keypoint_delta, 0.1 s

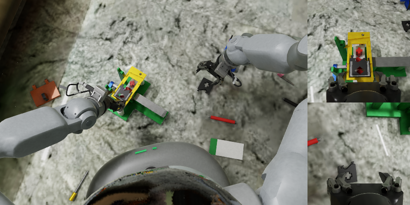R 221 1145 393, -26 97 0, -80 -21 57, 81. L -145 1080 292, 26 87 42, 85 0 -53, 66. Camera 1261, 0 97 24, 100 0 0

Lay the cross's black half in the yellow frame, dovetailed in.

R508519507519498506520513496 L501500500496499503503499498
